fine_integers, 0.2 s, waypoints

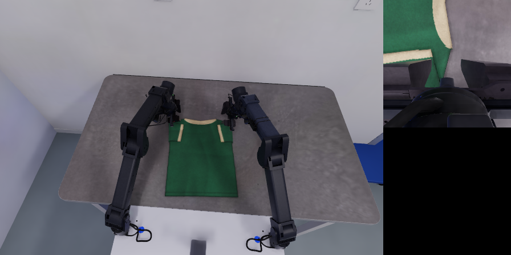R 547 -91 48, 26 39 -88, 95 6 31, 46. L 542 134 47, 21 -36 -91, -98 -5 -21, 45. Camera -138 25 972, 55 4 -83, 8 -100 1
54717,-9104,4805,-19750,-22474,-7408,4595,54204,13402,4694,21095,-20905,6207,4533

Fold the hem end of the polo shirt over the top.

55021,-9322,4696,-19843,-22477,-7458,4552,54026,13492,4500,21151,-20852,6055,4602
